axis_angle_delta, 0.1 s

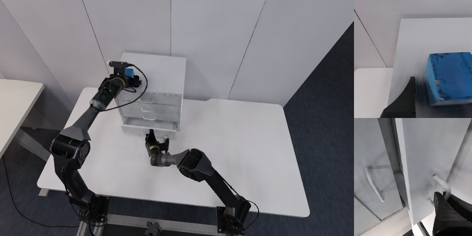R 379 126 59, 80 39 -45, -50 3 -86, 6. L 531 218 356, 83 -1 -56, -1 -100 0, 82. Camera -133 -50 1034, 56 2 -83, 7 -100 2

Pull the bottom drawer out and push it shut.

right position: 4.4 -0.2 0.1; rotation: -0.06 0.41 0.91 0.5; gripper: 0.0
left position: -0.3 0.2 -3.0; rotation: -0.01 0.97 0.26 4.4; gripper: 8.2
